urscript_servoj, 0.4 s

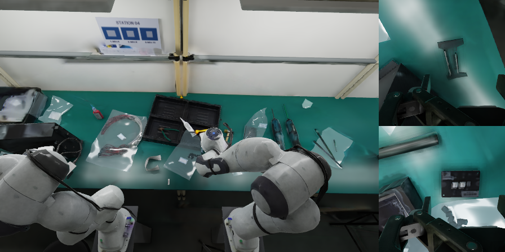R joints 27 -6 4 -163 0 159 -28, 323 -144 71, 3 0 -100, -84 54 -3, 88. L joints 42 -7 16 -166 18 175 -18, 240 662 91, 14 22 -97, -84 54 0, 88. Camera -99 -24 1189, 50 -2 -87, 0 -100 2
servoj([0.4631, -0.0971, 0.0648, -2.8379, 0.0023, 2.7707, -0.4922]) # right
rq_move(0) # right
servoj([0.7394, -0.1144, 0.2745, -2.8949, 0.3215, 3.0460, -0.3175]) # left
rq_move(2) # left

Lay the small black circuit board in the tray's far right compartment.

servoj([0.4593, 0.0640, 0.0629, -2.8151, -0.0042, 2.8927, -0.4949]) # right
rq_move(0) # left
